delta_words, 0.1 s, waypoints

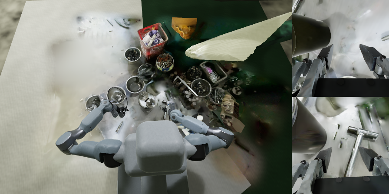R 195 1305 364, -14 87 47, 99 10 12, 56. L -189 1280 304, 43 90 5, -73 38 -57, 52. Camera 1481, 0 94 34, 100 0 0

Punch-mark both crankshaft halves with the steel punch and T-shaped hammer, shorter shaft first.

R right 10 down 20 tipnear 3 cw 5 tipright 1 L left 20 down 10 near 30 tipaway 2 cw 8 tipleft 3 close 1
